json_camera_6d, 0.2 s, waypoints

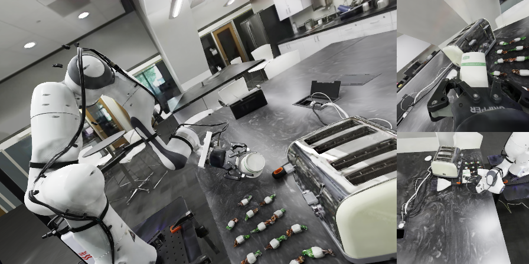R 199 115 688, 83 6 -55, -25 93 -27, 75. Camera 512, -47 -82 -31
{"arm": {"position": [0.199, 0.115, 0.688], "rotation": [-0.493, -0.359, -0.792, -0.248, 0.931, -0.268], "gripper": 0.075}}

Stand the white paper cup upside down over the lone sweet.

{"arm": {"position": [0.184, 0.113, 0.667], "rotation": [-0.457, -0.558, -0.692, -0.327, 0.829, -0.453], "gripper": 0.075}}
